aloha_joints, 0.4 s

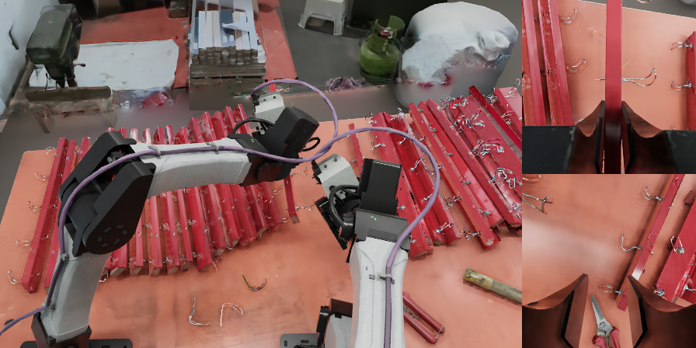R joints -16 42 30 -37 -12 -42, 215 -283 115, 68 2 -73, 38 -86 33, 40. L joints -53 122 93 -11 -39 -47, 401 -161 122, 86 -10 -50, 5 -96 28, 15. Camera -182 -95 764, 63 -2 -78, -3 -100 0
[-0.931, 2.133, 1.615, -0.190, -0.678, -0.822, 0.17, -0.275, 0.737, 0.532, -0.641, -0.211, -0.732, 0.47]

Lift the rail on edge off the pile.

[-0.959, 2.414, 2.043, -0.592, -0.858, -0.951, 0.00, -0.282, 0.860, 0.384, -0.242, 0.098, -0.513, 0.46]
